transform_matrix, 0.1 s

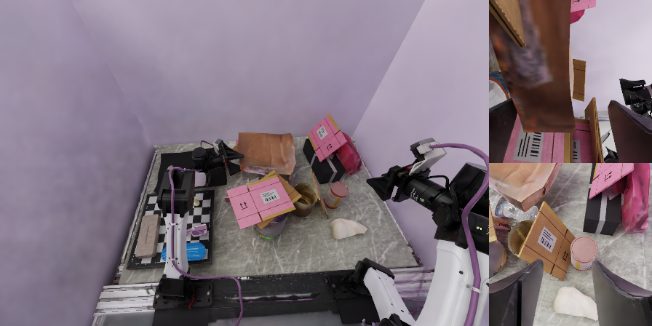R 220 -312 346, 90 26 -34, 28 -96 0, 48. L 487 80 128, 25 -97 1, -2 1 100, 88. Camera -82 72 826, 63 -1 -78, -5 -100 -3
right matrix: 0.328 0.281 0.902 0.220 0.096 -0.960 0.264 -0.312 0.940 0.000 -0.342 0.346; gripper: 0.048
left matrix: 0.969 -0.019 0.247 0.487 0.247 0.009 -0.969 0.080 0.016 1.000 0.013 0.128; gripper: 0.088

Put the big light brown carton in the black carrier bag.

right matrix: 0.330 0.281 0.901 0.220 0.095 -0.960 0.264 -0.312 0.939 -0.001 -0.343 0.346
left matrix: 0.965 -0.008 0.264 0.490 0.264 0.007 -0.965 0.081 0.006 1.000 0.009 0.125
